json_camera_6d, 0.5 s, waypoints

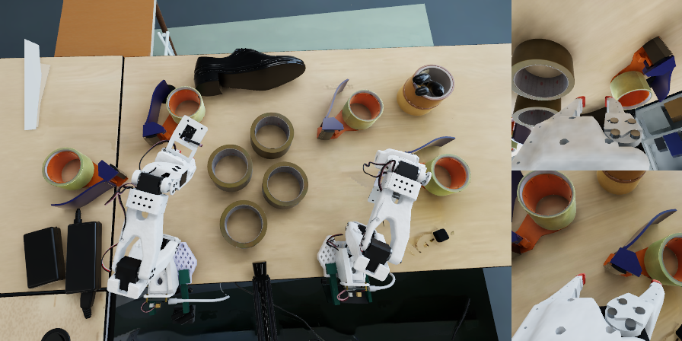R 289 -24 631, 25 -17 95, 94 28 -20, 69. L -146 -28 598, 11 -28 96, -87 -49 -5, 22. Camera 696, 2 -26 -96
{"right": {"position": [0.289, -0.024, 0.631], "rotation": [0.231, -0.945, -0.233, 0.940, 0.278, -0.196], "gripper": 0.069}, "left": {"position": [-0.146, -0.028, 0.598], "rotation": [-0.482, 0.826, 0.292, -0.870, -0.491, -0.045], "gripper": 0.022}}

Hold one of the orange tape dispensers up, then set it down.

{"right": {"position": [0.299, -0.024, 0.633], "rotation": [0.447, -0.862, -0.238, 0.857, 0.489, -0.160], "gripper": 0.068}, "left": {"position": [-0.132, -0.033, 0.597], "rotation": [-0.357, 0.895, 0.268, -0.926, -0.377, 0.023], "gripper": 0.022}}
